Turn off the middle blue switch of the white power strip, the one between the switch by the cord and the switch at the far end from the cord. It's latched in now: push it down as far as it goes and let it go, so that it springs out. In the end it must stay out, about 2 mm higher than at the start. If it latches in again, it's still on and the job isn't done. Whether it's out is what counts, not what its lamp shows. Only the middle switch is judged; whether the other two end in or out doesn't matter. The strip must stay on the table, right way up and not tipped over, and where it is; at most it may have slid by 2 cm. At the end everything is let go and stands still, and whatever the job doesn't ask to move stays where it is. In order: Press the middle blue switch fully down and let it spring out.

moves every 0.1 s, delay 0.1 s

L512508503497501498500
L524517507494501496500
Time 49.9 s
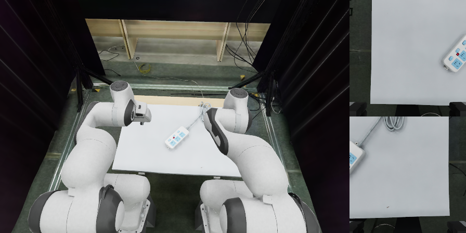C557 R563723376500600495600500492078e555633265 L447719385500600500600500496078e442633270

L536524510492502493500
L543531513490502492500
L546534516488502492500
L545534518488501492500
L545534519487501493500
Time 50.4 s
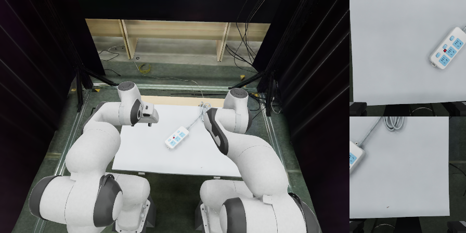C557 R563723376500600495600500492078e555633265 L458726386508599493599492493078e441630279

L545533519488501493500
L545533519488501493500
L545533518488502492500
L545534518488502492500
L544534517488502492500
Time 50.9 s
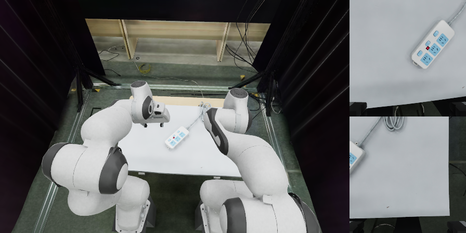C557 R563723376500600495600500492078e555633265 L473736390516597480598482494078e443627298

L543535517489503491500
L543536517489503491500
L543536517489503491500
L543538517489503491500
L543539517489504491500
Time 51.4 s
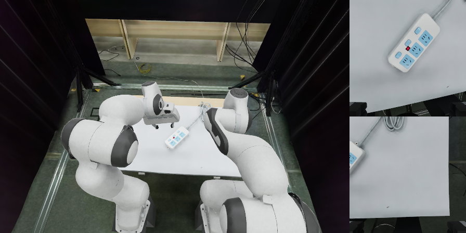C557 R563723376500600495600500492078e555633265 L488746394524592468596473495078e448628317

L542539516489504491500
L540541515491503493500
L538542514494502495500
L535541513496501497500
L528532510498501498500
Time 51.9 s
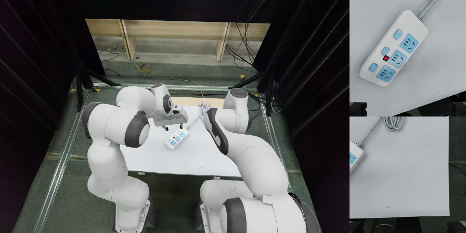C557 R563723376500600495600500492078e555633265 L501758398529587459594466495078e455634335

L522530508
L517527506
L514526505
L512524504
L511522504
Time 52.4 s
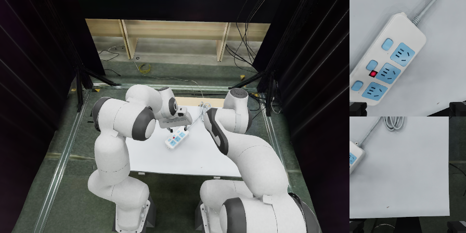C557 R563723376500600495600500492078e555633265 L507767400529586458594466495078e459639343

L510519504
L510518504
L510517503
L510517503
L510517502
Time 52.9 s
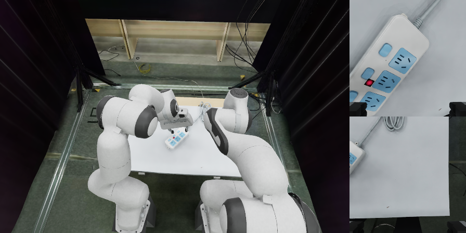C557 R563723376500600495600500492078e555633265 L508772401529586458594466495078e460641346

L508514502
L507511502
L506509502
L506508502
L506507502
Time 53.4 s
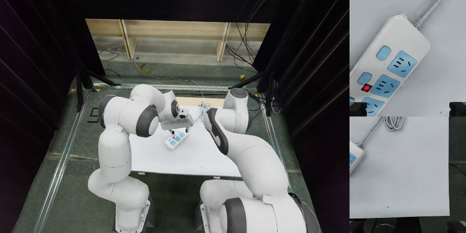C557 R563723376500600495600500492078e555633265 L509774401529586458594466495078e461642348

L505507501
L504506501
L502503501
L501501500
hold
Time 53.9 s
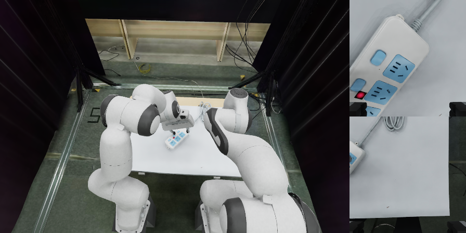C557 R563723376500600495600500492078e555633265 L510776401530585458593464495078e462644350

L500498500
L499498499
L499498499
L499498499
L499498499
L499498499
L499498499
L499498499
L500502499
L500505499
L501508499
L501510499
L501511498
L501513498
L500514498
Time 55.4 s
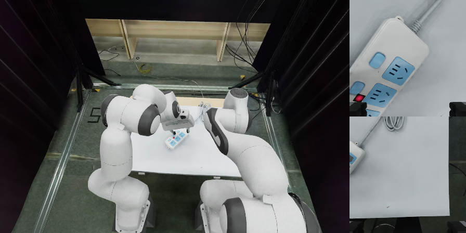C557 R563723376500600495600500492078e555633265 L511777401530585458593464495078e462644350

L500512499
L500510499
L501508499
L501507500
L501506500
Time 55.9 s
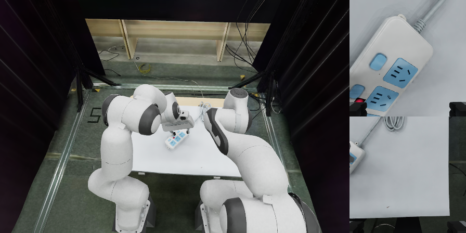C557 R563723376500600495600500492078e555633265 L511778401530585458593464495078e462645351

L501506500
L501504500
L501502501
hold
L501499502
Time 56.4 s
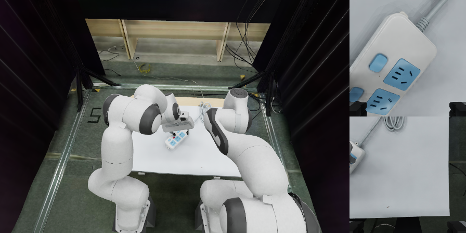C557 R563723376500600495600500492078e555633265 L511780401530585458593465495078e463646352

L501499502
hold
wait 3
L500503499
L500506500
L500508500
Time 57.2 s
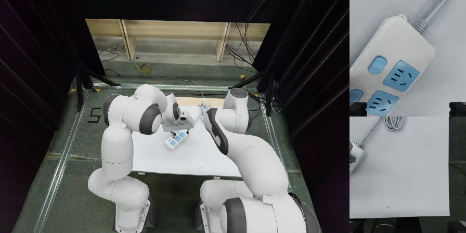C557 R563723376500600495600500492078e555633265 L511780401530585458593464495078e463646352

L500510500
L500511501
L500511501
L500513501
L500513501
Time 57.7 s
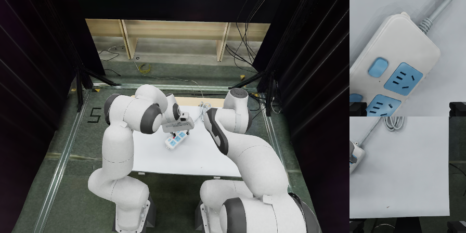C557 R563723376500600495600500492078e555633265 L511782401530585457593464495078e463647353

L500513501
L500512501
L500512501
L500512501
L500512501
L500512501
L500512501
L500512501
L500512501
L500512501
L500512501
L500512501
L500512501
L500497501
L500482501
L500465501
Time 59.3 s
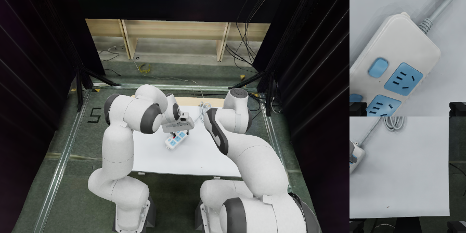C557 R563723376500600495600500492078e555633265 L511782401530585457593464495078e463647353

L500448500
L498440498
L495439496
L492456495
L489474493499499504500
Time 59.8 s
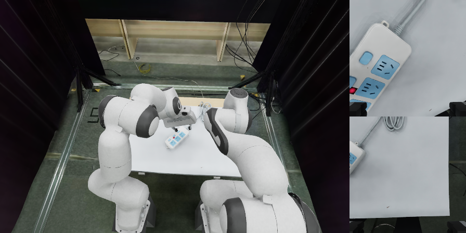C557 R563723376500600495600500492078e555633265 L514767403533584458592461494078e461642347

L486489491499499504500
L486497490498499505500
L486498490498499505500
L487497492499499505500
L488495493499500504500
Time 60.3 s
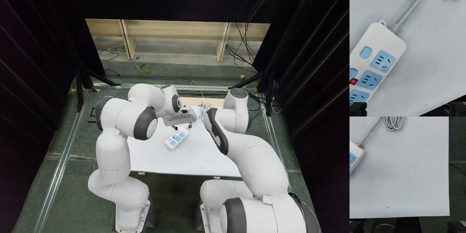C557 R563723376500600495600500492078e555633265 L513764402533584458592461495078e460640344

L491494495
L495494497
L498496499
hold
hold
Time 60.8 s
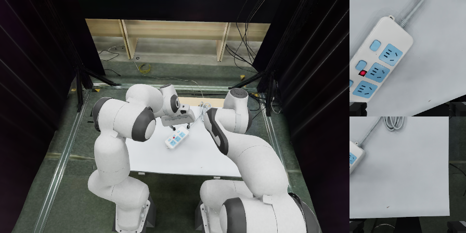C557 R563723376500600495600500492078e555633265 L510762401530585457593464495078e459638342

L501503501
L501503501
L501502501
L501502501
L501502501
L501502501
L501502501
L501502501
L501502501
L501502501
L501501502
L501501502
L501500502
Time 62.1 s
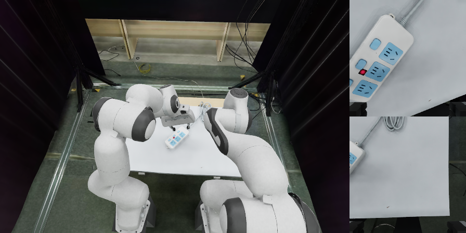C557 R563723376500600495600500492078e555633265 L510763400530585457593464495078e459638342

L501500502
L501500502
L501500502
L501500502
L501500502
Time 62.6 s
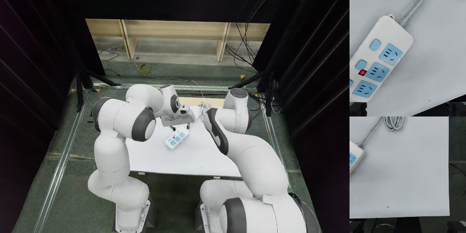C557 R563723376500600495600500492078e555633265 L511762401530585457593464495078e459638342

done
